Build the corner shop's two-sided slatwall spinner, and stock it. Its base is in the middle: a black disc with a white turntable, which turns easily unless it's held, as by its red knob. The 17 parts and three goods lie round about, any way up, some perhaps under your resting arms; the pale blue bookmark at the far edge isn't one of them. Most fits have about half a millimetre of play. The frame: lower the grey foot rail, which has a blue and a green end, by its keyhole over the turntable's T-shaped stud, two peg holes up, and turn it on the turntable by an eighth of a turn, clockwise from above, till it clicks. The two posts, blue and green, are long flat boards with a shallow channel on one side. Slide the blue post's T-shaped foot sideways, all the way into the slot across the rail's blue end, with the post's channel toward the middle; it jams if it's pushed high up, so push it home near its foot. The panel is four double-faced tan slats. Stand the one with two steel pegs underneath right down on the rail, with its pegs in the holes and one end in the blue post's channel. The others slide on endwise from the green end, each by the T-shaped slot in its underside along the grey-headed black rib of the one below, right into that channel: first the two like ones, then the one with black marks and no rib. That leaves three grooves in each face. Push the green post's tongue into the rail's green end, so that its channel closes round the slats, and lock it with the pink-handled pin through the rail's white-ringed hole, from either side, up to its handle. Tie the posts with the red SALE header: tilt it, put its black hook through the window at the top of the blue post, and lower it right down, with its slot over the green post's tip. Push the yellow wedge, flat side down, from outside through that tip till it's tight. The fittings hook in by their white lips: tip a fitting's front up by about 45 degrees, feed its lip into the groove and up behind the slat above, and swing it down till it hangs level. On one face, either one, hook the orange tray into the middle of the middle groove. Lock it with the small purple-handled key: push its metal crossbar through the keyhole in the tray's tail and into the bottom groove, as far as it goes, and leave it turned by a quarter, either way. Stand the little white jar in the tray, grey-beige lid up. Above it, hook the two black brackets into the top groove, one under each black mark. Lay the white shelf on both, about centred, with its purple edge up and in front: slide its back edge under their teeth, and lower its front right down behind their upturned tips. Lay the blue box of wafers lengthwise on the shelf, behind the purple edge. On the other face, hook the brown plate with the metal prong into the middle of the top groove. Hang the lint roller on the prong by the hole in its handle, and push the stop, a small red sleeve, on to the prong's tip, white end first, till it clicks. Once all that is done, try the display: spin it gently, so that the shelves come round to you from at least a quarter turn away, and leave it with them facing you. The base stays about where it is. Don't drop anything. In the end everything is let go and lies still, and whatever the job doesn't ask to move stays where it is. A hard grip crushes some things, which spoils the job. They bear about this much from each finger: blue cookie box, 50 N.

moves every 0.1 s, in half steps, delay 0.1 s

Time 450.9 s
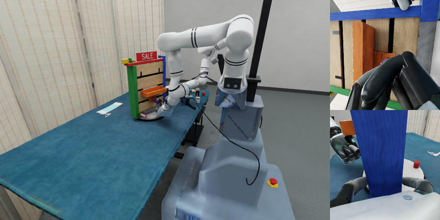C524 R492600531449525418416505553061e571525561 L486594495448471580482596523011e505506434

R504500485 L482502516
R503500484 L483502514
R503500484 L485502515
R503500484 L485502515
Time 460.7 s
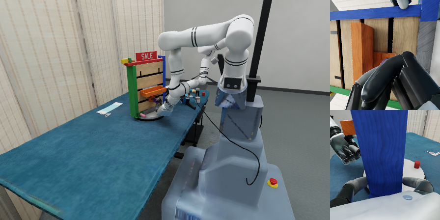C524 R492600532449525418416505554061e571524561 L486594496445472579482596522011e505505436

R504502480 L495506511
R504502480 L492506514
R504502480 L491506516
R504500480 L488506519
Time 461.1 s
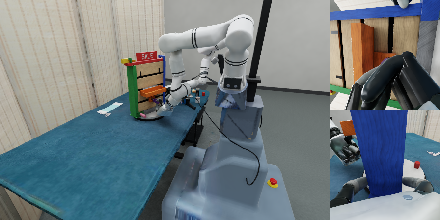C524 R492600532449525418416505554061e571524561 L486594496445471578481596522011e506507436

R504500480 L484506522
R504500480 L486506522
R504500480 L486506522
R504500480 L486506522
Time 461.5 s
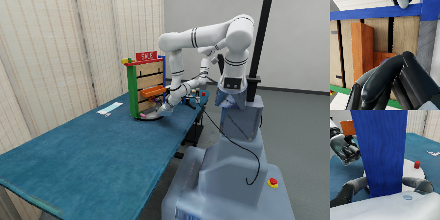C524 R492600532449525418416505554061e571524561 L485594496445471578481596522011e506506436

R504500480 L486506522
R504500480 L486506522
R504500480 L486506522
R504500480 L486506522
R504500480 L486506522
R504500480 L486506522
R504500480 L486506522
R504500480 L486506522
R504500480 L486506522
R504500480 L486506522
R504500480 L488506517502504501493
R504500480 L490504513502508501493
R504500480 L492504508501510503493
R504500480 L494502504501510503493
R504500480 L496500500499510502493
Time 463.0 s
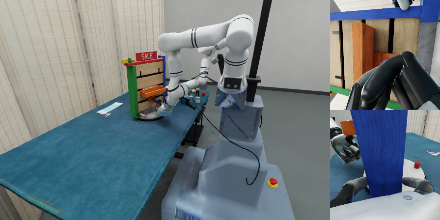C524 R492600532449525418416505554061e571524561 L485594496449470581483595524011e505506434

R504500480 L498500495498510504493
R504500480 L494500498499506502493
R504500480 L492500503
R503502482 L489500506
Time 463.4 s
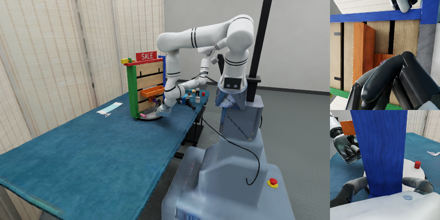C524 R492600532449525418416505554061e571524561 L485594496453470583483595525011e504506432

R503500482 L485500509
R503500482 L484500511
R503500482 L481500514
R503500482 L481500514
